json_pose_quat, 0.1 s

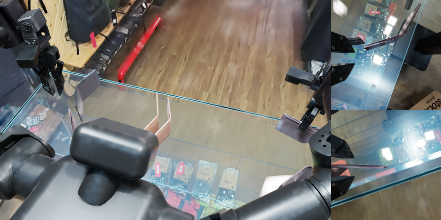R 561 -445 89, 1 0 -100, 97 -25 1, 33. L 315 399 169, -18 -8 -98, -43 90 0, 19. Camera -121 -193 852, 57 23 -78, 38 -93 0
{"right": {"position": [0.561, -0.445, 0.089], "rotation": [0.004, 0.790, 0.613, 0.002], "gripper": 0.033}, "left": {"position": [0.315, 0.399, 0.169], "rotation": [0.096, 0.217, -0.971, 0.022], "gripper": 0.019}}

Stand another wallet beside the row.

{"right": {"position": [0.560, -0.445, 0.078], "rotation": [0.001, 0.791, 0.612, 0.002], "gripper": 0.034}, "left": {"position": [0.315, 0.399, 0.170], "gripper": 0.020}}
